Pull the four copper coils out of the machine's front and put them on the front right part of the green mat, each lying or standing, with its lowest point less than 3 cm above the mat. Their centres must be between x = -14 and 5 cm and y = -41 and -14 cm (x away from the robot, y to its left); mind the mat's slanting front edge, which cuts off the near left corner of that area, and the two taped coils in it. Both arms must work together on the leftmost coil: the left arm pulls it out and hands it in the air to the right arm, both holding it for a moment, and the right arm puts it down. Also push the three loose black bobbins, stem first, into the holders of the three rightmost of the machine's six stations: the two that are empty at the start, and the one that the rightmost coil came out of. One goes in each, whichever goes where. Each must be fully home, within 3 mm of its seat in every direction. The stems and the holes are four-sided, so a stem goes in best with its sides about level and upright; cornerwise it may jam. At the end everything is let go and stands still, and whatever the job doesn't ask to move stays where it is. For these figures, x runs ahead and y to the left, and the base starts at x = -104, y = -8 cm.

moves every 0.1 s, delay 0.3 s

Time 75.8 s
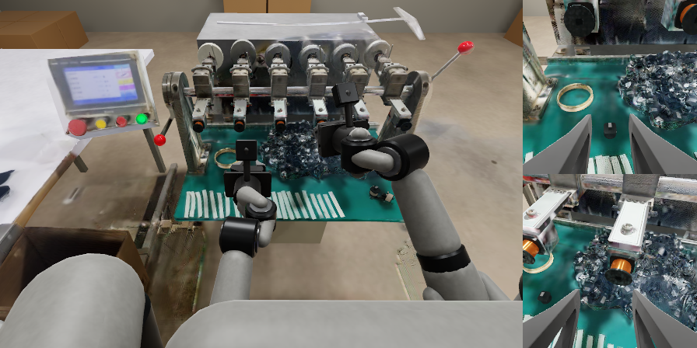C546 R537592380480542589597500522041e575602270 L492610371501521598600500499031e477612242

R499504502498504501500
R503503502499505500500e478503499
R502504501499504500500e481503498
R496505499
R497503499
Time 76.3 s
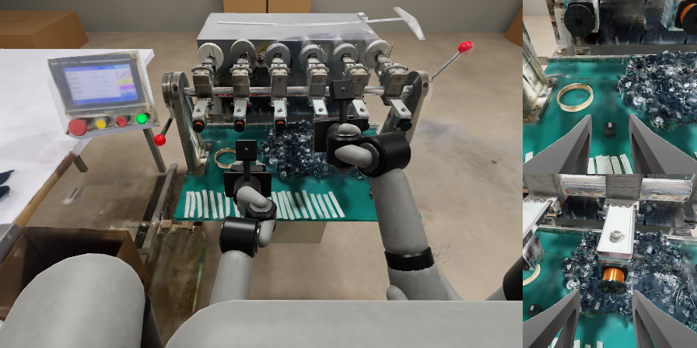C546 R538592383494541591600499507041e562605271 L492610371501521598600500499031e477612242

R498504499
R498504499
R498503499
R499502500
hold
hold
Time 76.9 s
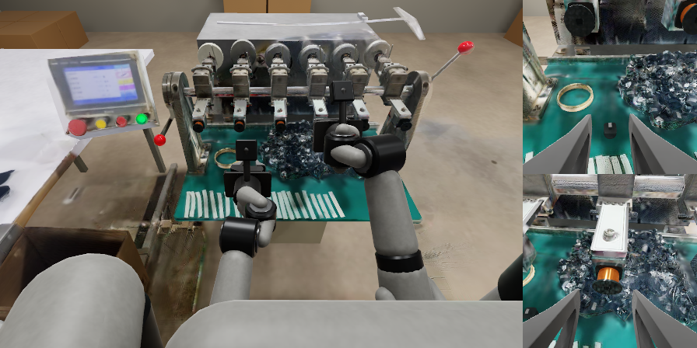C546 R538593383494542591600500507041e558606270 L492610371501521598600500499031e477612242

hold
hold
R500500504
R500501507
R500500509
R501496506e486500502
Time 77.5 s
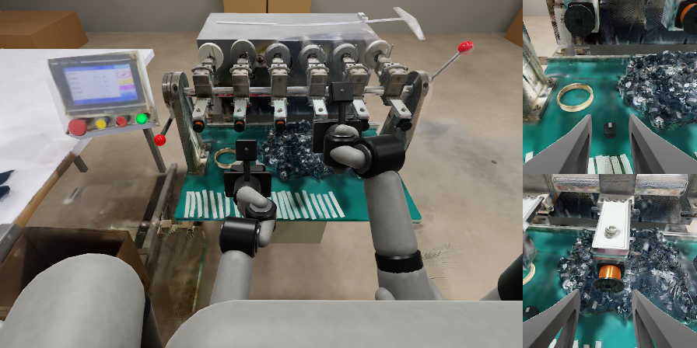C546 R537594383493543590600500507041e557606270 L492610371501521598600500499031e477612242

R502494507e482500502
R501496507
R501501507
R502501507
R504498505500501499495e490499502
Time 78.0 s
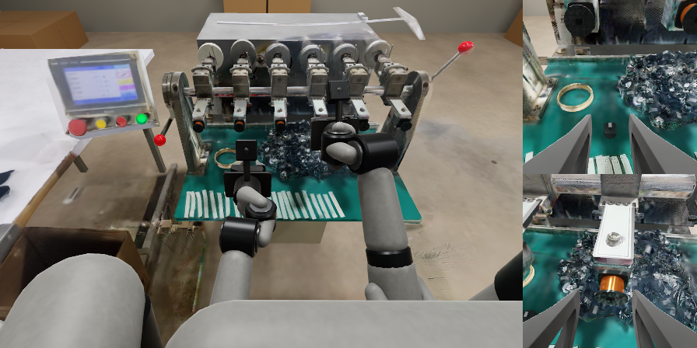C546 R536594386492543590600501508041e554606271 L492610371501521598600500499031e477612242

R503494503501501500495e490499501
R501495501501501501492
R501498500500501500492
R501498500500501500492
R501498500501500500492
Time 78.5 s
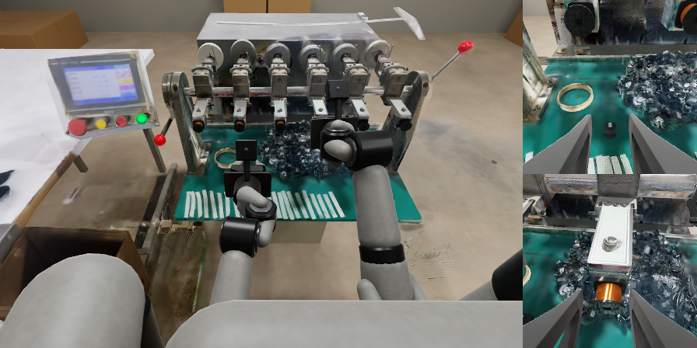C546 R537595388493543590600500507034e551605272 L492610371501521598600500499031e477612242

R501498500501500500492
R500499500500500500492
R500499500500500500495
R500499500500500500495
R500499500500500500506
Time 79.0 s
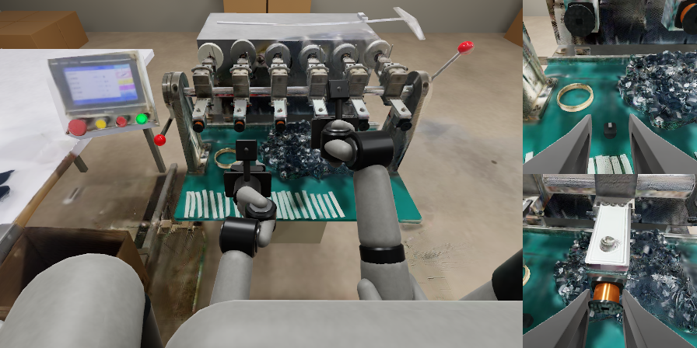C546 R537595388494543590600500507025e551605272 L492610371501521598600500499031e477612242

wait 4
R500499493
R500498487
R501498476
R503499469500498499500e500509474
R511501468500493499500e515508472
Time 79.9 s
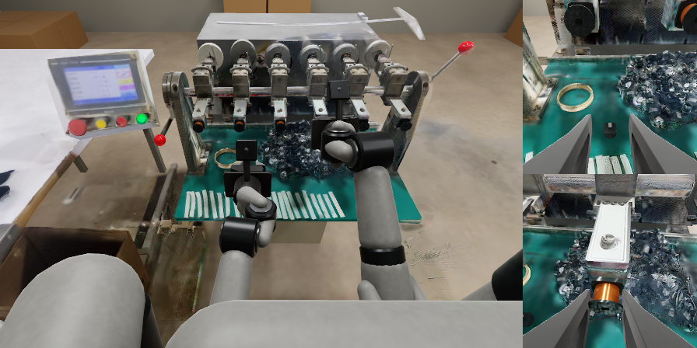C546 R537595387494543590600500507025e552606271 L492610371501521598600500499031e477612242

R515502470499487500500
R522500471499484499500
R525495471500483497500
R522492478501487497500e615425488
R526497479499488496500e601411489
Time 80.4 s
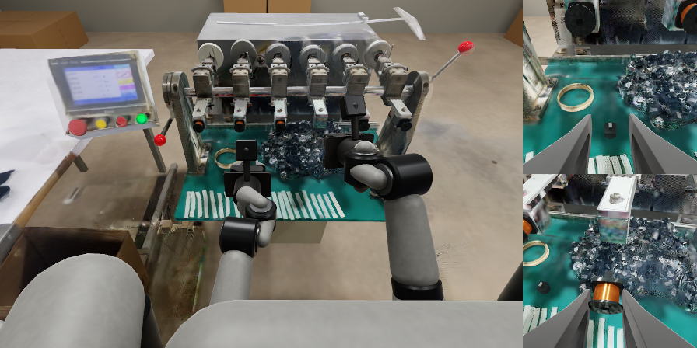C546 R540596372481544588598503520025e565606260 L492610371501521598600500499031e477612242

R525502480499488496500e582405493 L501497500
R524516492499494496500e544443494
R521528503498498496500
R514527505
R511525508499502500500
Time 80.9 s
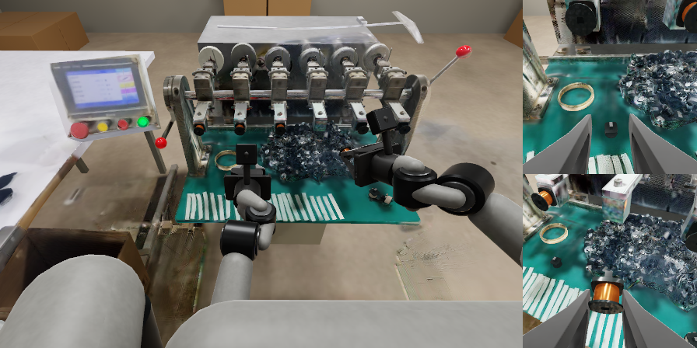C545 R546594361463543583592501540025e608577252 L490610369501521598600500499031e475609239

R510525513500503500500e486521499
R514532516498505500500e483525500
R509519512499504501500
R507521510499503500500
R511525514500503499500
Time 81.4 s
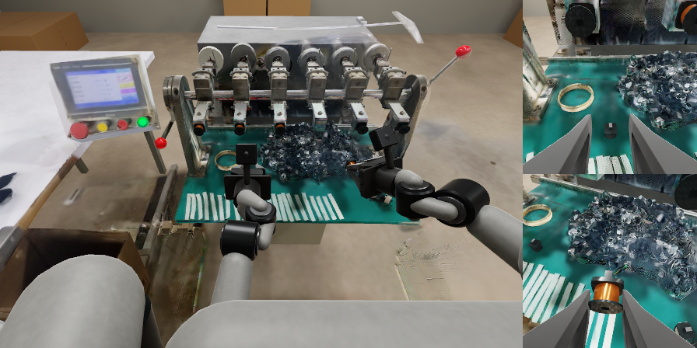C545 R553608365466546582593499538025e608577251 L490609369501521598600500499031e475609239

R514531516499504500500e481520503
R509519512e483518500
R507517512500503501500
R511526513499504499500
R514534514498505499500
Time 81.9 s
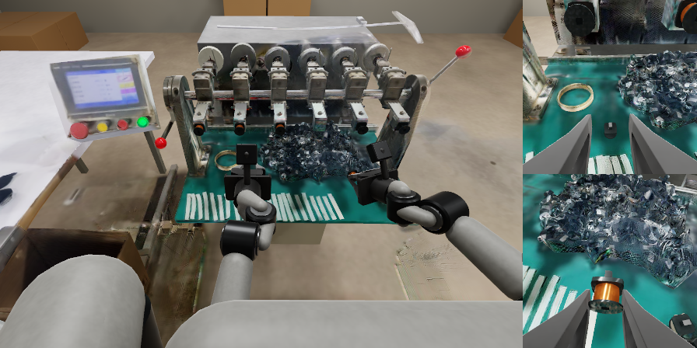C545 R559622370472548583595500532025e602585252 L490610369501521598600500499031e475609239

R506518511500503501500e483513504
R506513512501505500500e479516503
R505518510500507500500
R505521506499507500500
R503516504500508500500
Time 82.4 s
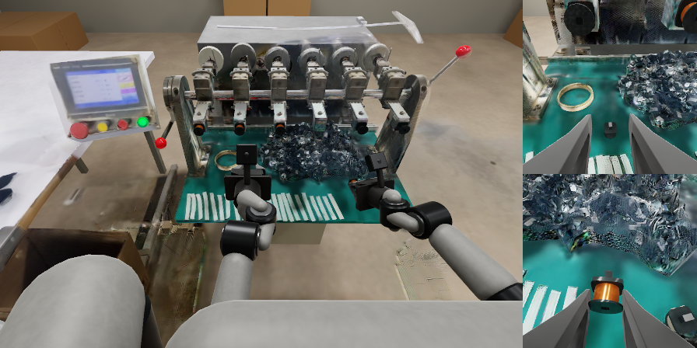C545 R564634376479548585597500524025e593592254 L490610369501521598600500499031e475609239

R503512504501509500500
R502510502500507500500e477514497
R501508501500506500500e476515496
R501510500500506501500
R499509500500505500500
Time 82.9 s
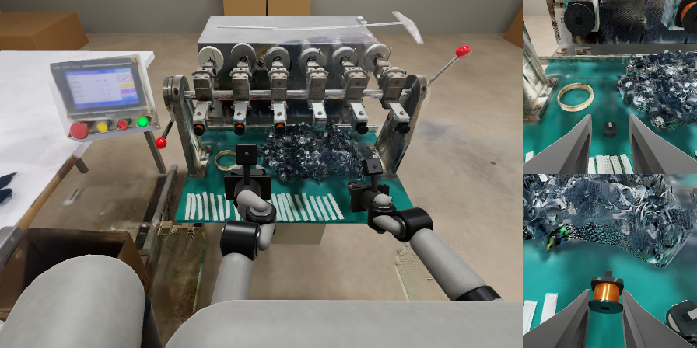C545 R566642378490549586599499512025e585597256 L490610369501521598600500499031e475609239

R502509499499506499500
R501508500500506500500e477510497
R500508500500506500500e473511496
R500508499500504501500
R500506499
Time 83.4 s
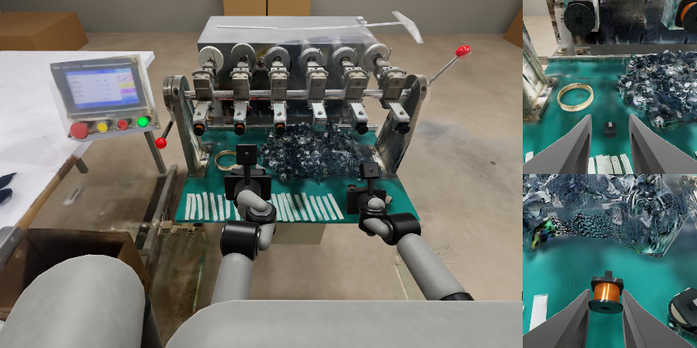C545 R566645378497549587600500504025e578601255 L490610369501521598600500499031e475609239

R502503500e494502499
R502501500e495501499
hold
R500500500500500500516
R500500500500500500516
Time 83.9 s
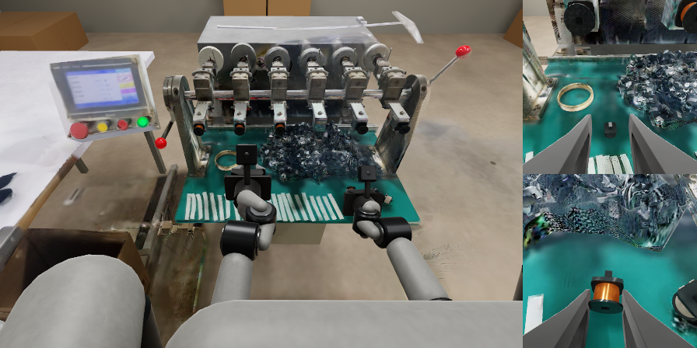C545 R566648378501549587600500499025e571604254 L490610369501521598600500499031e475609239

R500499500500500500511
hold
hold
hold
hold
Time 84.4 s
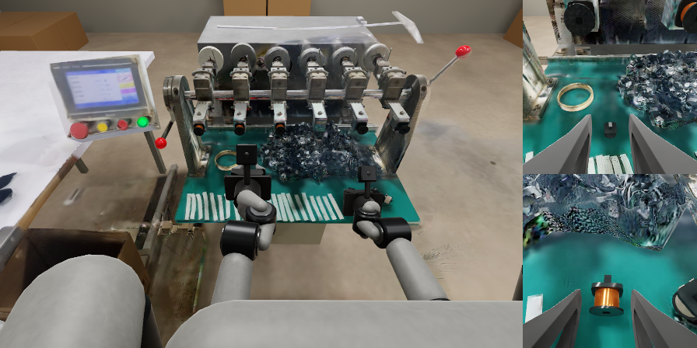C545 R566648378501549587600500499039e571604254 L490610369501521598600500499031e475609239

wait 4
R500492500 L500502502499501500500
R500485501 L500505505497503500500
R498472499500499500500 L500510509493505501500
R497465496500498500500e495503491 L500512511491506501500e505499514
R498466495501498500500e492504490 L500509511492506501500e507499513
R492472489501495501500 L499511511492505501500
R487473485500491501500 L498512512491505502500
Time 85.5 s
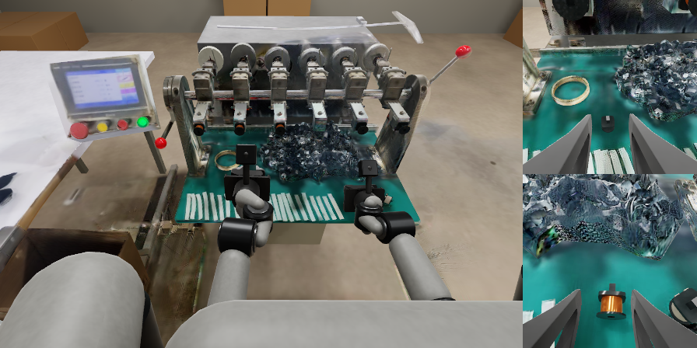C545 R565641378500549587600500501039e571604253 L490614370506528596600500494031e474609241

R487470484501490500500 L499513513490505502500
R492479489501494500500e505499491 L499506509494504501500
R490480488500494500500e504499491 L500509506494502501500
R488476485500492500500 L500517505491501502500
R486466485502490500500 L500522505488500502500
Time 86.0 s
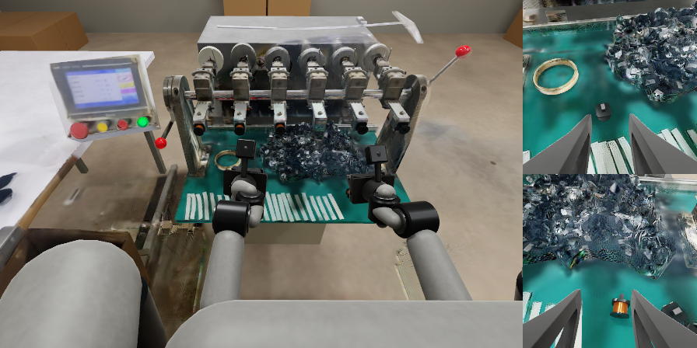C545 R561625373490547588599500511039e573605247 L491621375514542590599501484031e474609249

R491479489501493501500 L498510505493500501500
R490480489500493501500 L498508502494497501500
R487477485499492501500 L498515498492494501500
R484465484502490500500 L499519496491493502500
R490480490501494500500e539478502 L498509498495495501500e505498505
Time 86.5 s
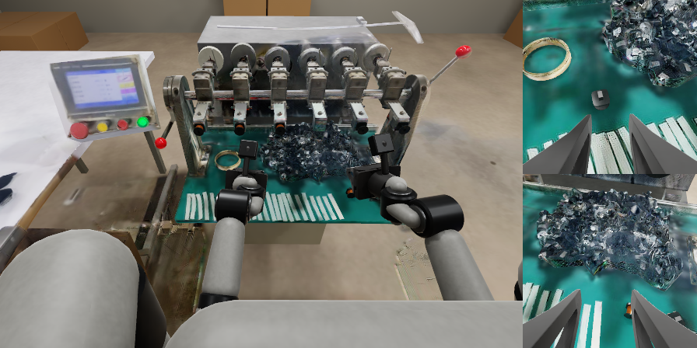C545 R557613366479546586597500524039e579603243 L491629377514555582599499483031e475608255

R501491497501498497500 L499503500498498501500
R500495500e508494502 Le497499503
R495484493501496500500 L500504505496496501500
R496484494501497500500e547459511 L500504504496497501500e505496511
R497480492500495497500e566420524 L500503508495496500500
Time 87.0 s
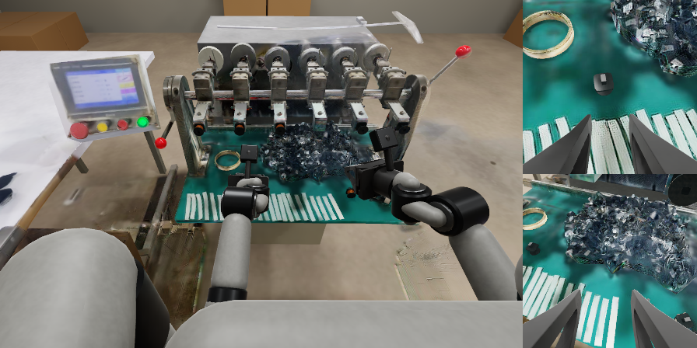C545 R552606362471546584594500533039e591595243 L491634376508562578600499491031e478607257

R492476490501494499500 L498504510494494500500
R498484491500495496500e545410527 L499503507496495500500
R502485496500497497500e522439517 L500495512497496500500e511488516
R503489498 L499494518497496501500e515490522
R501492499500500499500 L498495519497496501500
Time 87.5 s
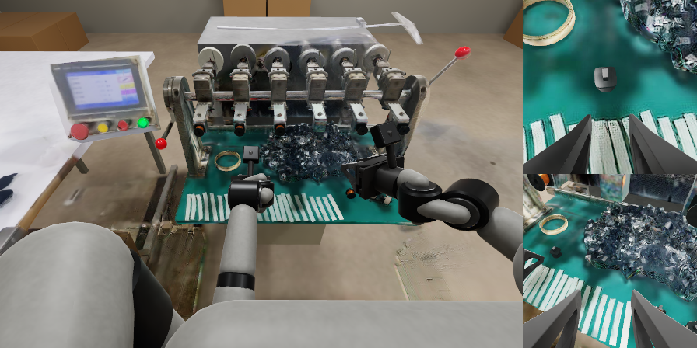C545 R547599357462543582591502541039e611572249 L491640378503569573600500497031e482605263

R500496496499499500500e506473508 L499497514497497500500
R500493498e505473508 L498499510497497500500
R502493501 L497498507498497501500e515494510
R502496501 L498497507498498501500e515494509
R502498500e501493502 L501498507
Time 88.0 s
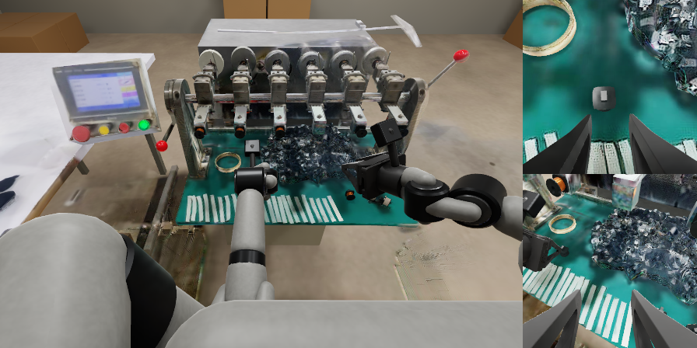C545 R547596354459544580589501545039e618554253 L492640384499572570600498503031e487600269

Re501493502 L500500507498499500500
L498498508498498501500
R502499500 L499496506
L499495504e507498504
L496497501e506500501
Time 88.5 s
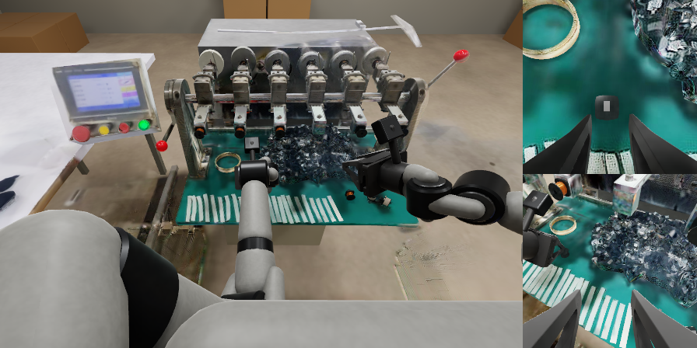C545 R547594354459544580589500546039e618551254 L491641387497574567600499506031e491597273

L498498500
hold
L498499500
L498499500
L498498500
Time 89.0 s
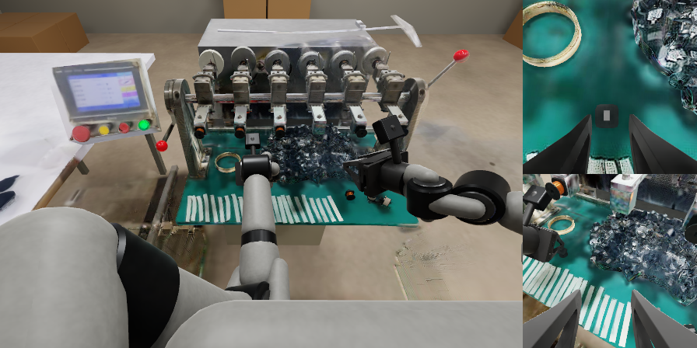C545 R548594354460544580590500545039e618551254 L491639389495574567600500507031e493595275

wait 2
L499503503
L498507507
L498509507500501500500
L500504507
L500502507
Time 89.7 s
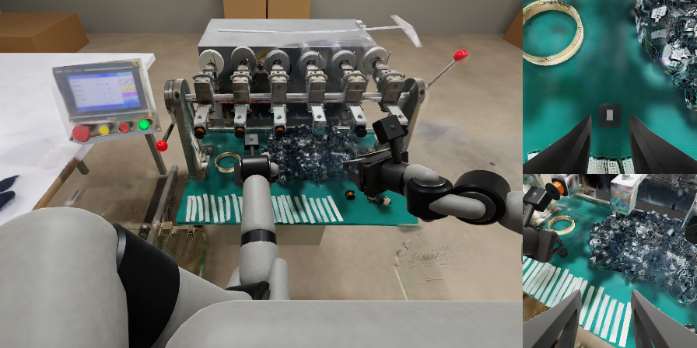C545 R548594354460544580590500545039e618550254 L490641389495575566600501507031e493595276

L500504505
L501505503
L502504502
L502504501
L502502502500501499495
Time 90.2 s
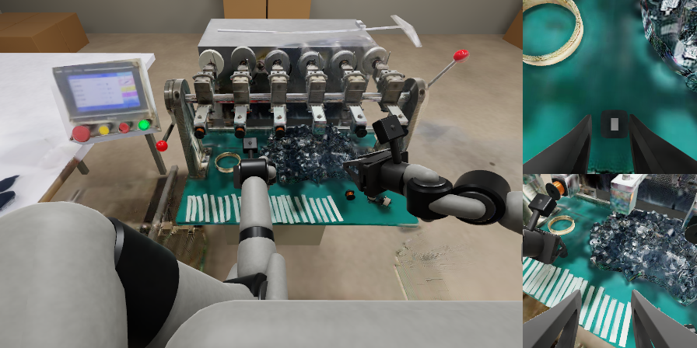C545 R547594354460544580589500545039e618550254 L489645391495575566600501507031e492594278

L501500502500501499495
L501498502501500500492
L501498501500500500492
L501498501500500500492
L501499500500500500492
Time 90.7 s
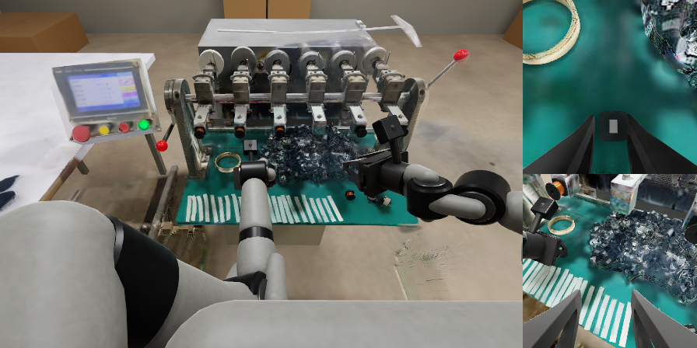C545 R547594354460544580589500545039e618550254 L490647391496575566600500506024e492593278

L501499500500500500494
L501499500500500500495
L500499500500500500495
L501499500500501500495
hold
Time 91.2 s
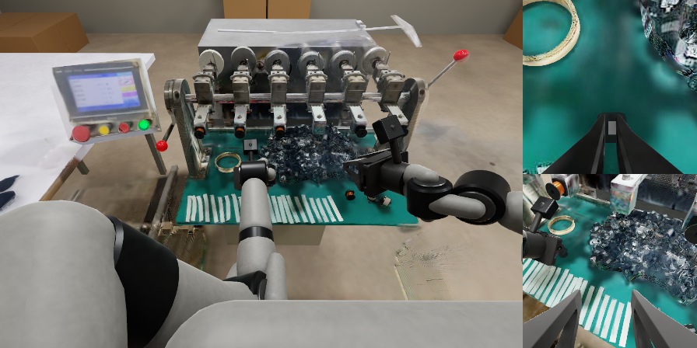C545 R547594354460544580589500545039e618550254 L490646391496575566600500506007e492593278

hold
hold
L500498501500500500506
L500498501
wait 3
R498501501502498500507 L500494497
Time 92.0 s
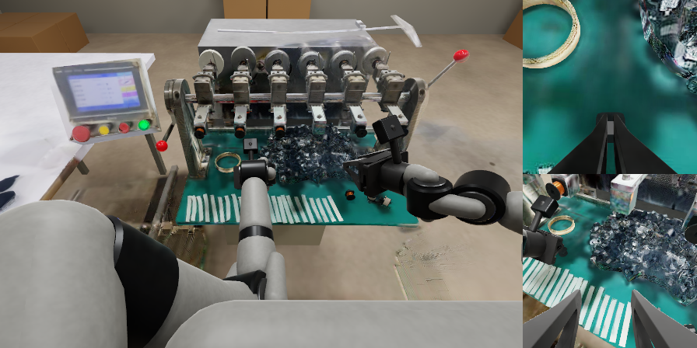C545 R547594354460544580589500545039e618551254 L490646392496574567600500506005e492593278

R496503501503495501507 L500487496
R493507501504490502500 L501483493503503500500
R493511503505488503500 L501487488505506500500
R492514504506487504500 L503500477506510500500
R489513504507485505500 L504505471507514500500
R494509502503491503500e496509500 L502505480504509500500e480515473
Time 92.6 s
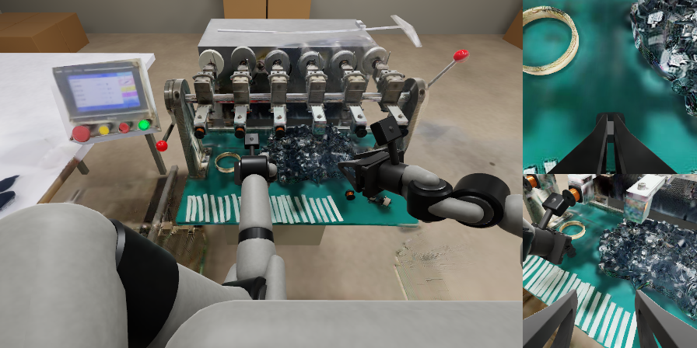C545 R544595355451539578585500553045e618552253 L491640391498573569600500503005e491595276

R494509502503491504500e496509502 L501502481505509500500
R490509504506486505500 L507494479510514498500
R491511507507484505500 L508492478511517498500
R487512503505483506500 L506500476508517498500
R487511504505483507500 L509490485510517497500
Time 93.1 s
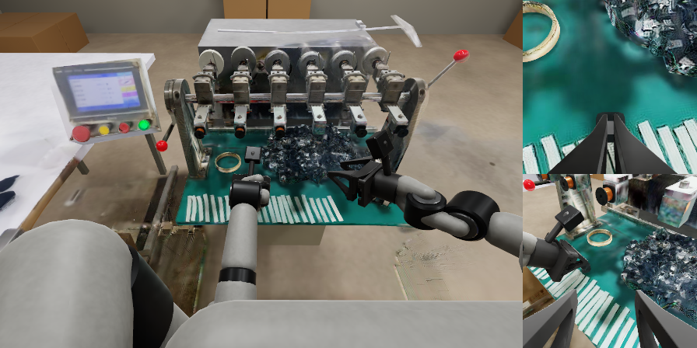C545 R539600356430526567569500572045e615561252 L494638380516562577598500480005e480604260

R488510505506484508500 L509484491510517496500
R487511504505484508500 L508482494510517496500
R486512503504483508500 L506482495510516496500
R486510504504483508500 L508482494509516495500
R486510505503484508500 L508482494509517494500
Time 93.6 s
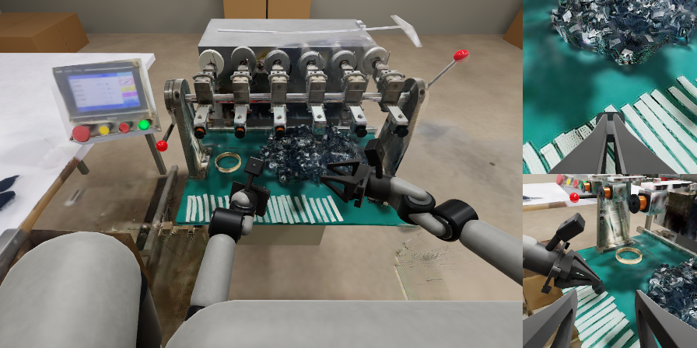C545 R534606357413512547548501588045e607574255 L499637372540551576589499454005e468607249

R485510504503484509500 L507481494509517493500
R485510503502483509500 L507483494508517493500
R485509503501485508500 L508484494507516493500
R487507503502487507500 L507484494507516493500
R491504503502490505500 L507483494506517492500
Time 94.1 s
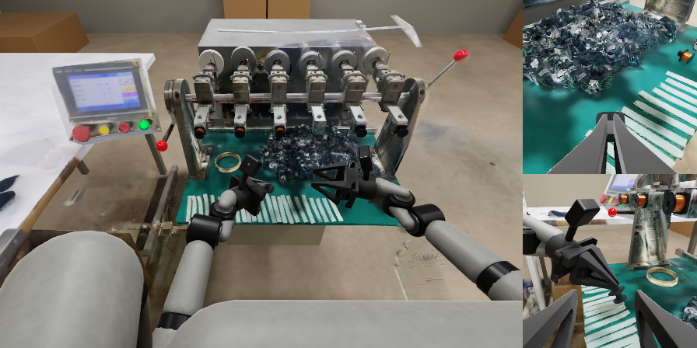C545 R528612359402495521521501598045e594585265 L503628369567533567571499430005e459606247

R493503502501492503500 L506483495506517492500
R496501501500495501500 L506482495506516492500
L507482495505516491500
R501502499 L507483495505516491500
R501503498e503494504 L506482496504516491500
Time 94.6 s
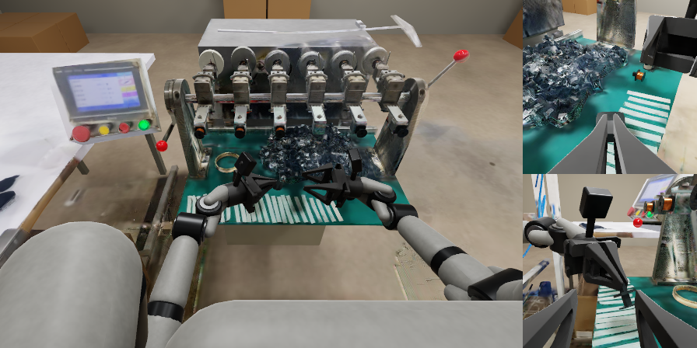C545 R523615360401485502502500600045e581588276 L507621365587516546547499412005e455604252

R501503498e503493505 L507481496504515490500
L505481498504513491500
R503499502 L504486499502510494500
L503488499502508495500
L503488498502507495500
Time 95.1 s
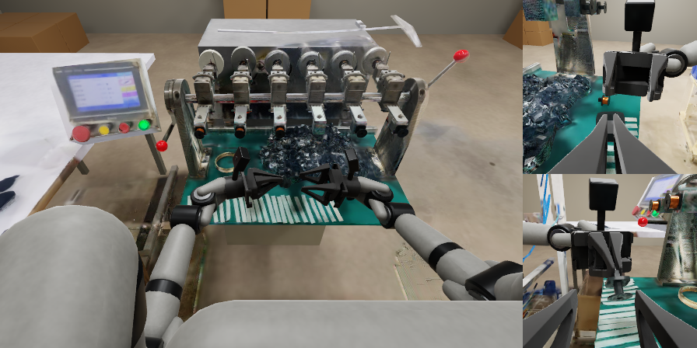C545 R522615359401486500500500600045e581587278 L511615361598499519519498402005e454602261

L503489498501507495500
L502491499501506496500e492491512
L503491499502505496500e491490513
Re502494504 L503492498502506497500
Re503494504 L500496500501503498500
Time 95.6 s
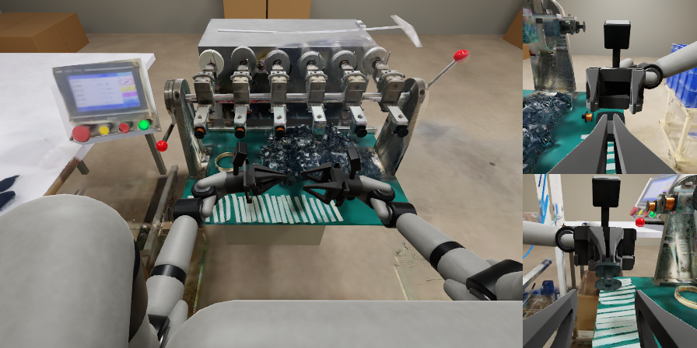C545 R523615360401486501501500600045e581586278 L513611360599490505505498400005e455599267

R501499502 L501496500
R501498502 L501497499
L501497499
L501496500
L501496500
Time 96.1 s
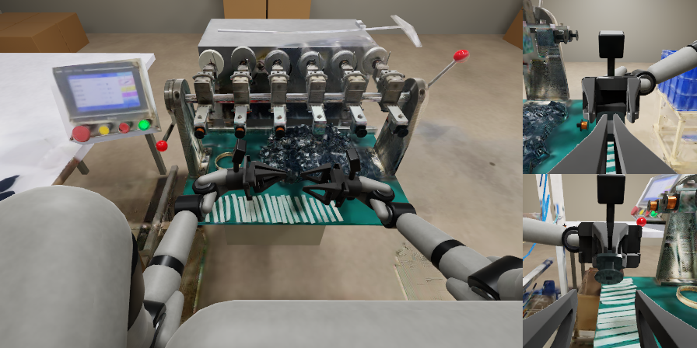C545 R523615360401486501500500600045e582585279 L513609360599487500500499400005e453597271

L501497500
L501498500
hold
hold
hold
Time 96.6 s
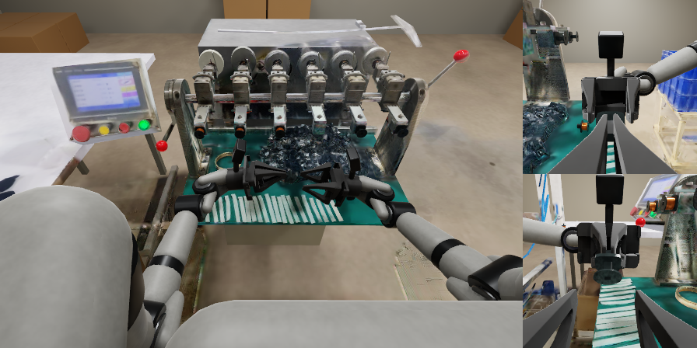C545 R523615360401486501501500600046e582585279 L513609360599486500500499400005e453597271

hold
R496497500500500501500
R492494500
R488492500500500502500
R488491500
R489493500
R489495499
R492496499
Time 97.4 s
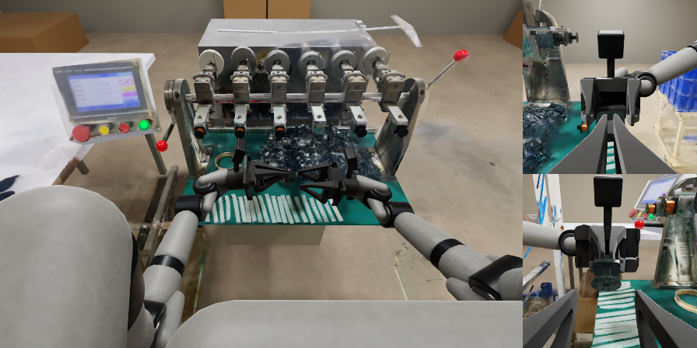C545 R521614360401485502502500600046e582585279 L513609360599486500500499400005e453597271

R493497499
R491497499
R489497499
R492497498
R494497498501498501495
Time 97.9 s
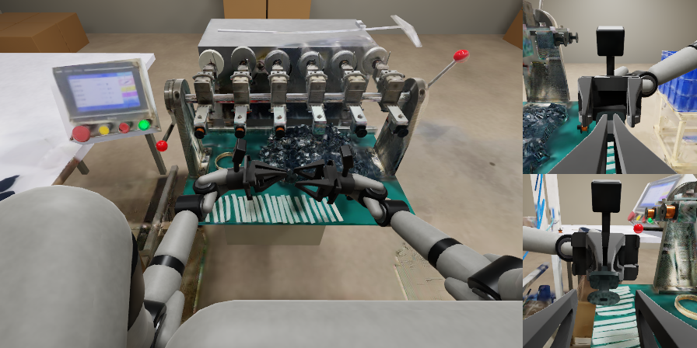C545 R518613361401484502502500600046e581585279 L513609360599486500500499400005e453597271

R496499499500498500495e499496504
R496499498500498500492e499496504
R498498498501499500492
R500498499501500500492
R500499499500500500492
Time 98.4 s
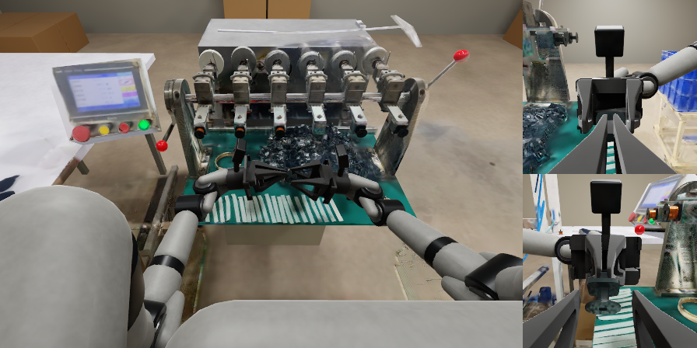C545 R515612360401483501501501600040e581585280 L513609360599486500500499400005e453597271

R500498500500499500492
R499499499500499500492
R499499499500500500492
R500500500500500500492
R500499501500500500495
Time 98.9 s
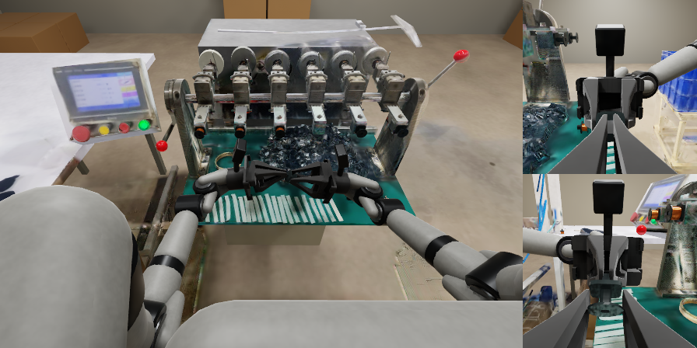C545 R515612360401484501501500600025e581584280 L513609360599486500500499400005e453597271

R499499500500500500495
R500500500500500500506
hold
hold
hold
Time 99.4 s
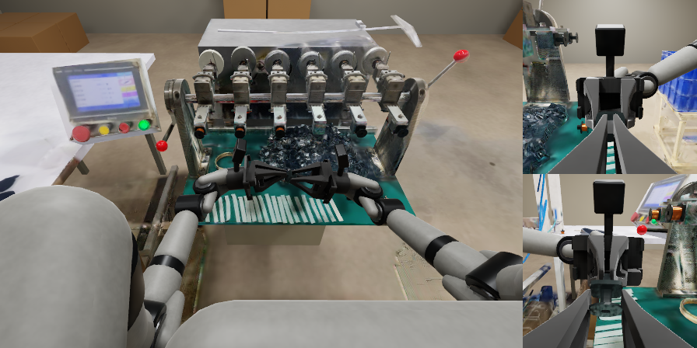C545 R515612360401484500500500600024e581584280 L513609360599486500500499400005e453597271

L500499500500500500514
L500500500500500500512
L500500500500500500507
hold
hold
hold
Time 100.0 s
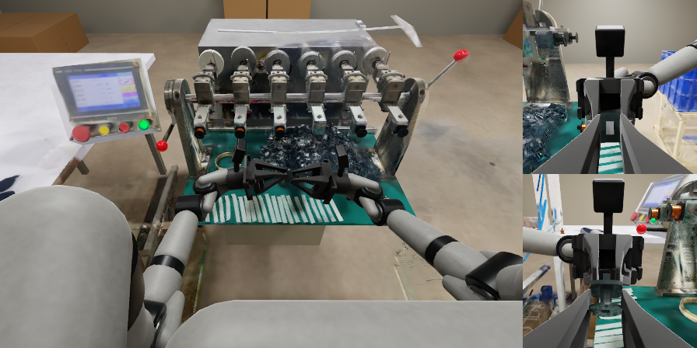C545 R515612360401484501501500600024e581584280 L513609360599486500500499400016e453597271

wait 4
R507500500 L493500500
R514500501 L487501500
R518499503500503499500 L474503501
R517498503500506498500 L464504502500497501500e477490500
R512497504500511496500 L469502503499493503529e471492492
R506496504499514495500 L478500504499490506529
R504499501497516494500 L483495504500487506517
